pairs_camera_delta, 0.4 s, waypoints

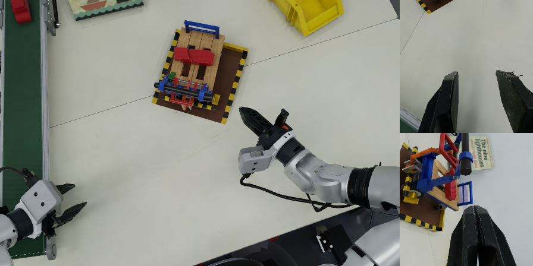R 83 -40 832, -67 -64 38, 7 -56 -83, 0. L -230 117 816, 60 -30 74, 62 75 -20, 35. Camera 947, 0 -34 -94

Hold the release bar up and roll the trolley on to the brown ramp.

R: position x=+7 y=+9 z=+3 rotation rx=-0.8 ry=+0.2 rz=-0.5 | L: position x=+0 y=+0 z=+0 rotation rx=+0.0 ry=+0.0 rz=+0.0 grip=-2
